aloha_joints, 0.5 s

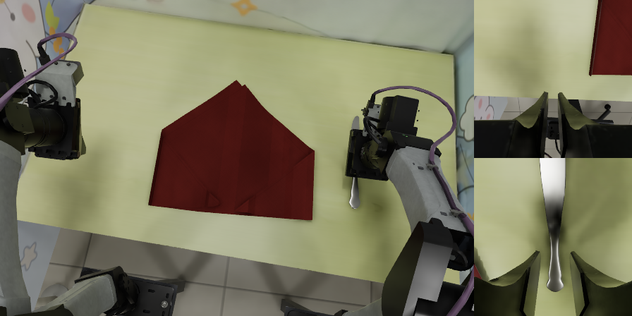R joints -3 105 66 -33 -1 -5, 356 -237 25, 30 0 -95, 5 -100 1, 34. L joints 25 78 77 -67 9 21, 252 323 196, 40 1 -92, 5 -100 1, 11. Camera 88 -3 802, 30 6 -95, 18 -98 0
[0.442, 1.361, 1.336, -1.166, 0.161, 0.359, 0.13, -0.047, 1.838, 1.147, -0.576, -0.018, -0.091, 0.39]

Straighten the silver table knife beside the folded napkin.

[0.442, 1.361, 1.336, -1.163, 0.161, 0.359, 0.13, -0.049, 1.853, 1.130, -0.533, -0.019, -0.099, 0.39]
